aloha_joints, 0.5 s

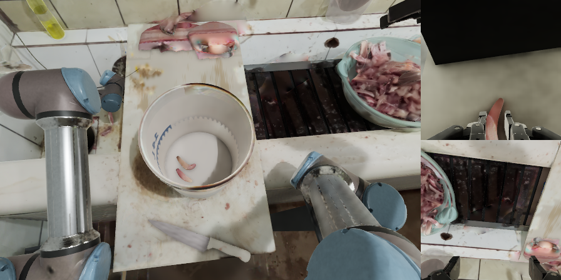R joints 45 -127 110 -94 -70 -42, 372 -494 424, 48 0 -88, -2 100 -1, 87. L joints -93 -165 -74 -47 46 -67, 645 92 -269, -22 -68 -70, -95 31 -1, 26. Camera 30 12 758, 36 -12 -92, -19 -98 5
[-1.617, -2.877, -1.284, -0.819, 0.804, -1.175, 0.30, 0.788, -2.220, 1.917, -1.633, -1.226, -0.728, 1.00]

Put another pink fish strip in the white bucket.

[-1.565, -2.793, -1.319, -0.910, 0.821, -1.110, 0.29, 0.788, -2.220, 1.917, -1.633, -1.226, -0.728, 1.00]
